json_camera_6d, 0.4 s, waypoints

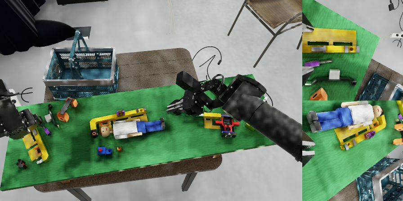R 77 33 874, -70 28 66, 18 -82 54, 9. L -408 97 795, -20 28 94, 82 -47 31, 58. Camera 937, 0 -55 -84
{"right": {"position": [0.077, 0.033, 0.874], "rotation": [-0.694, -0.495, -0.522, 0.183, -0.823, 0.537], "gripper": 0.009}, "left": {"position": [-0.408, 0.097, 0.795], "rotation": [-0.533, -0.835, 0.136, 0.823, -0.475, 0.311], "gripper": 0.058}}

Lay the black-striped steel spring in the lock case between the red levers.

{"right": {"position": [0.108, 0.087, 0.841], "rotation": [-0.695, -0.493, -0.524, 0.178, -0.824, 0.539], "gripper": 0.000}, "left": {"position": [-0.408, 0.097, 0.795], "rotation": [-0.533, -0.835, 0.136, 0.823, -0.475, 0.311], "gripper": 0.058}}
